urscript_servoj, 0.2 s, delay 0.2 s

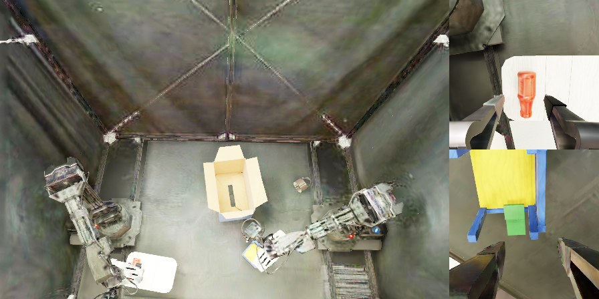R joints 21 -2 21 0 69 64, -130 -153 143, 0 1 -100, 74 -67 -1, 40. L joints -62 -19 36 4 78 36, -182 345 161, 13 -1 -99, -15 -99 -1, 51. Camera -234 23 1239, 44 -1 -90, 2 -100 1
servoj([0.3717, -0.0323, 0.3681, 0.0020, 1.2029, 1.1175]) # right
rq_move(61) # right
servoj([-1.0809, -0.3364, 0.6338, 0.0692, 1.3613, 0.6239]) # left
rq_move(6) # left

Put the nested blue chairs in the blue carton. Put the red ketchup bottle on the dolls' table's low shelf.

servoj([0.3635, -0.0081, 0.4183, -0.0033, 1.1430, 1.1180]) # right
rq_move(59) # right
servoj([-1.0754, -0.3176, 0.6933, 0.0720, 1.2810, 0.6241]) # left
rq_move(1) # left
